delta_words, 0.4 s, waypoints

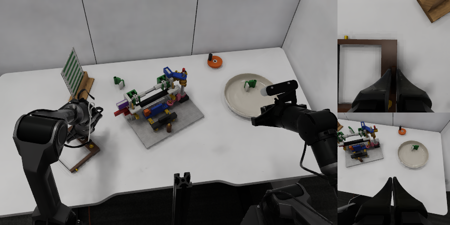R 263 739 518, -23 71 67, 95 2 30, 0. L -295 1005 606, -25 94 23, 68 0 74, 7. Camera 1039, 0 82 57, 100 0 0

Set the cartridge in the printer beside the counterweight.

R right 0 tipaway 0 L right 19 up 123 away 14 cw 6 close 7
